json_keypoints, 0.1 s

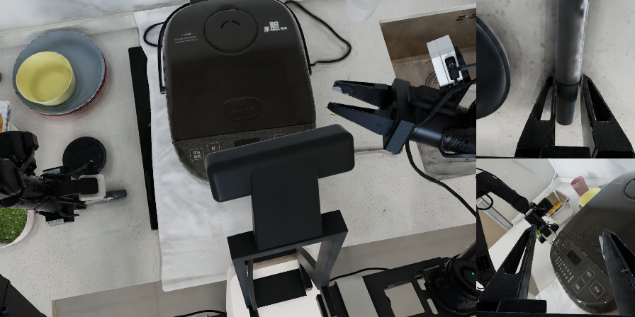R 268 -136 335, 53 85 -3, 68 -44 -58, 55. L 288 333 14, 0 -18 -98, -100 6 -1, 18. Camera 109 42 789, 24 -6 -97, -23 -97 0
{"right": {"points": [204.7, -237.8, 338.8, 242.7, -119.4, 356.9, 293.5, -152.5, 313.3]}, "left": {"points": [288.5, 353.9, 131.9, 269.2, 334.0, 13.6, 307.4, 331.7, 13.9]}}

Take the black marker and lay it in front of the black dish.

{"right": {"points": [204.6, -237.7, 338.9, 242.4, -119.2, 357.1, 293.7, -152.7, 313.2]}, "left": {"points": [288.4, 353.9, 131.8, 274.9, 333.6, 13.6, 301.6, 332.1, 13.8]}}
